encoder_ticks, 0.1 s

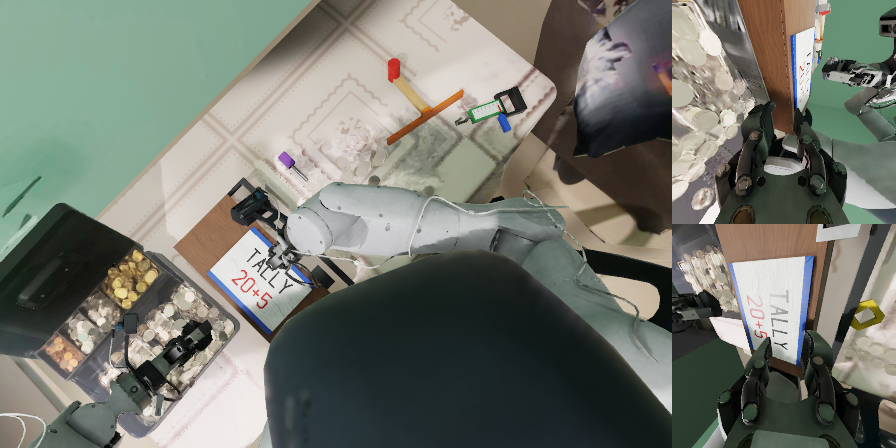R joints -42 -76 22 -96 -23 41 71, 299 103 134, -4 45 -89, 43 -80 -43, 40. L joints 70 -9 -8 -94 -34 -47 -11, 217 287 103, 42 -80 -43, 12 -42 90, 23. Camera 190 20 1054, 15 -5 -99, -32 -95 0
1574,1189,2297,961,1781,2510,2850,40,2840,1951,1956,980,1657,1518,1921,23

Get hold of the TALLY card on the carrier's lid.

1585,1194,2285,961,1794,2513,2841,40,2847,1925,1961,1008,1638,1483,1909,22
